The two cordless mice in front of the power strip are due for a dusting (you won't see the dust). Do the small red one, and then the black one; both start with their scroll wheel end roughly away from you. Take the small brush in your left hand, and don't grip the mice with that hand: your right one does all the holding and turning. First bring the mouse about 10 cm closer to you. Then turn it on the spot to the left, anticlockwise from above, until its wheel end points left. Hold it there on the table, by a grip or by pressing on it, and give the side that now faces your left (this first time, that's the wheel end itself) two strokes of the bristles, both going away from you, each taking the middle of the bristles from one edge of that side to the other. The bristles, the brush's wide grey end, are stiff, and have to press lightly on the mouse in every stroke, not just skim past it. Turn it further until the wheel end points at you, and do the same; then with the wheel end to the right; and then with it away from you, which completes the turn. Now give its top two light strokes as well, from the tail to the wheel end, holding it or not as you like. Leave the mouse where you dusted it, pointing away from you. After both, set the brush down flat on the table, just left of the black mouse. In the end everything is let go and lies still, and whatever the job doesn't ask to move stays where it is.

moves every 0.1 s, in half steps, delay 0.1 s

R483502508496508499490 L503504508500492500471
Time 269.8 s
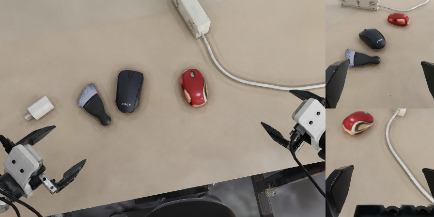C576 R559711303441554560563484576081e586694230 L461702285567535565569504427080e443695212

R464502515492516501490 L506510515498484500471
R417508533484532500494 L516522532496466499484
R383512545477544503500 L522532547494452499500
R354528547467554502500 L532544565492438501500
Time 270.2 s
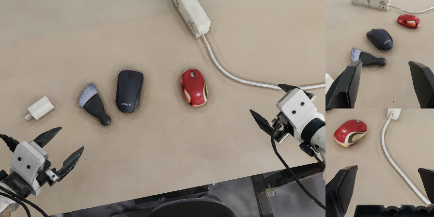C576 R547709311452555568576488563071e578698239 L462705290554534577581501442052e447699214

R351546543460558497500 L535554573490432503500
R379562528459556490500 L537566570488428502500
R409566516461550487500 L532572563487428504500
R447552505471536490500 L526566546489434505500
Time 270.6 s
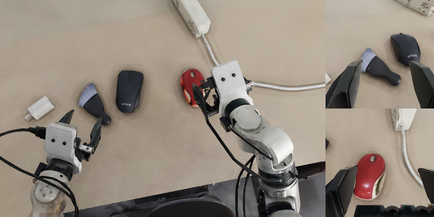C576 R525716319477569569595500532071e554706257 L467715303516539591599497484052e459709221

R469532502483526494500 L518556533489440507500
R492512503495512495500 L512540518493458507500
R491498505 L511520512497472506500
R491490505 L509504507501488504500
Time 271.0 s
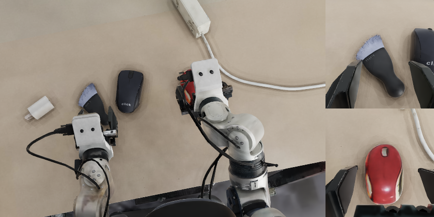C576 R522721319486575564598500521071e543706258 L467724306486544589599500516052e473714226

R486488502 L514498504
R486488502 L514492504
R486488502 L516492504
R488492500 L516492504
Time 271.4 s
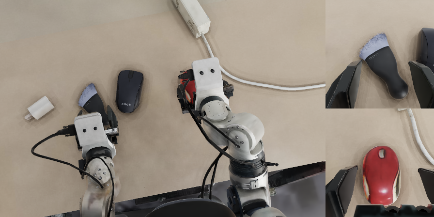C576 R522720320486575565598500521071e543706259 L467725306483545588598500519052e475714226

R490496499 L516492504
R494498499 L512494504
L508494503
L504494503
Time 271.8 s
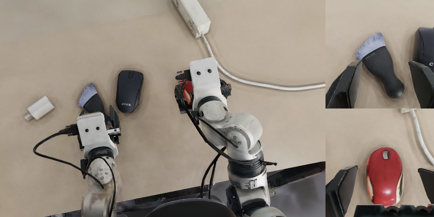C576 R521720320486575565598499522071e543705259 L468724306484544588599501517052e475714226

L502496502
L502496502
hold
hold
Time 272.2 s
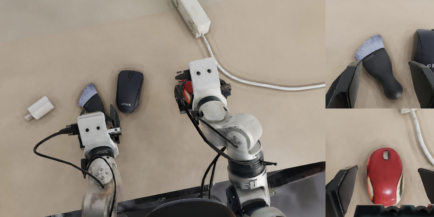C576 R521720320486574565598499522071e543705259 L469724307485543589599500517052e475714226

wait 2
R500508502 L500510500500496500500
R498518502500502500500 L498518500500492500500
R496534499 L498530500500490500500
R498546498496504499500 L496538499498490502500
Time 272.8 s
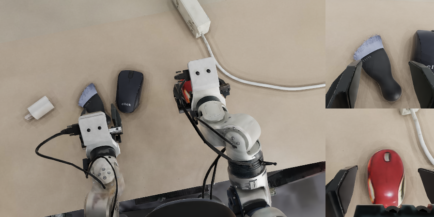C576 R520722320486574566598499521071e544706258 L469726307482543589598500520052e476714225

R500540500 L496536499498492502500
R500534500 L498530500498492500500
R502522500498502500469e519502496 L498520498498496500460
R502514498498502500469e514502498 L498512498498498500460
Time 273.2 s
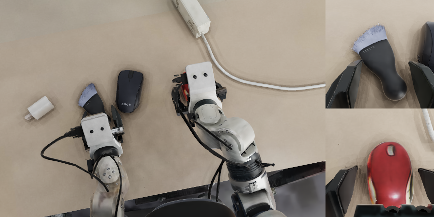C576 R520727320488574566598498520058e546707257 L469730307478543588597500524037e478714224

R499508496497500504483 L499508496498500500462
R499508496498500502490 L499508496500500500471
R499508496498500502490 L499508496498500500471
R501508496496500501490 L498508498498500502471
